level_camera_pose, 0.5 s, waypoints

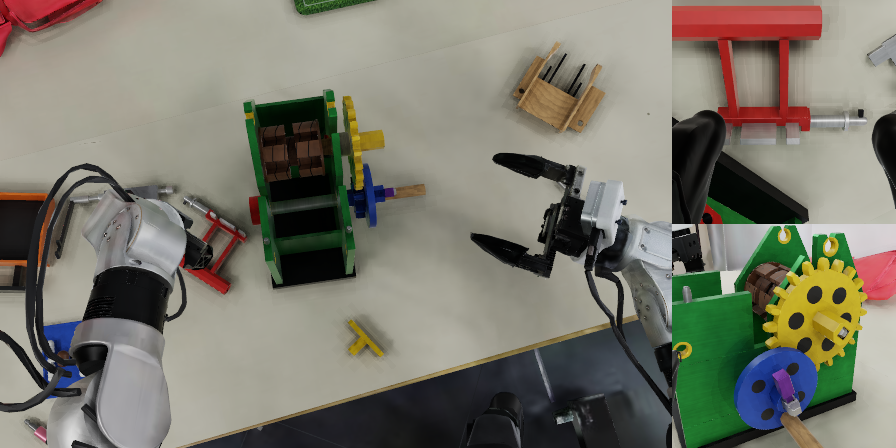R 156 673 198, -95 -11 31, 31 1 95, 81. L -174 758 176, 6 99 16, -84 -4 55, 53. Camera 835, 0 97 25, 100 0 0
R539668300405489531531501595081 L457689294506599516416496555053

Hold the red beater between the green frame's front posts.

R539668300405489531531501595082 L461699293508599512416500554052
